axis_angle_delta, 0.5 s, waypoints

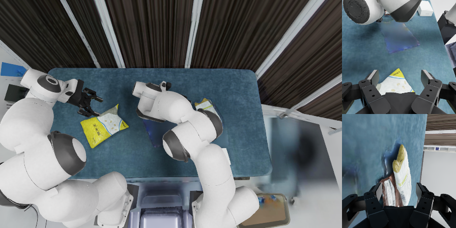R 543 -86 80, 1 -88 -48, 8 -48 88, 61. L 412 357 238, -3 -69 -73, -98 -11 15, 75. Camera 46 -21 1168, 37 2 -93, 9 -100 2

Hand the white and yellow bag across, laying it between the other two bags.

right position: 1.2 -0.6 1.6; rotation: -0.62 -0.78 0.08 4.5
left position: -0.4 0.0 0.0; rotation: 0.29 0.96 -0.02 1.8; gripper: 7.5
